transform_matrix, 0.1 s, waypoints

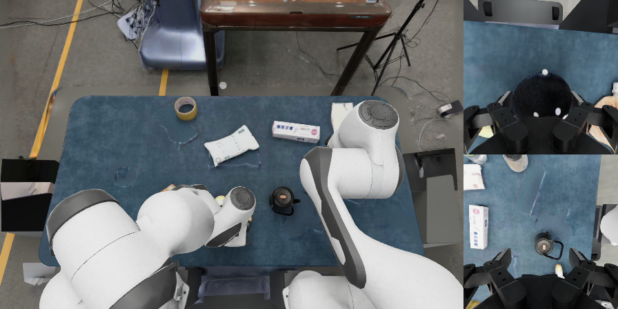R 329 -250 322, 1 -1 -100, -100 -1 -1, 85. L 190 39 38, -14 16 -98, -6 98 17, 81. Camera 51 4 1112, 38 2 -93, 3 -100 -1
right matrix: 0.010 -1.000 0.011 0.329 -1.000 -0.010 -0.014 -0.250 0.014 -0.011 -1.000 0.322; gripper: 0.085
left matrix: -0.988 -0.064 -0.138 0.190 -0.086 0.984 0.155 0.039 0.126 0.165 -0.978 0.038; gripper: 0.081

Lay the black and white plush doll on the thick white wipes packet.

left matrix: -0.989 -0.060 -0.133 0.192 -0.080 0.984 0.156 0.040 0.122 0.165 -0.979 0.038; gripper: 0.031
